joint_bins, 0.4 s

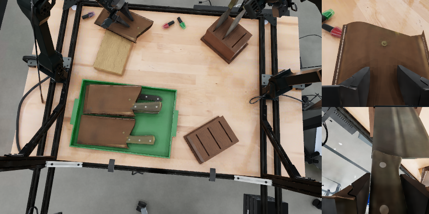R joints -58 77 85 -67 -9 164, 252 -275 270, 33 39 -86, -77 64 -1, 30. L joints 63 113 70 -44 51 85, 250 173 76, -33 -72 -61, -91 42 0, 28. Camera -298 0 967, 20 1 -98, 8 -100 1

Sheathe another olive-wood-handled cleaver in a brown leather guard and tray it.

128 135 152 111 128 128 0 128 128 128 128 128 128 89
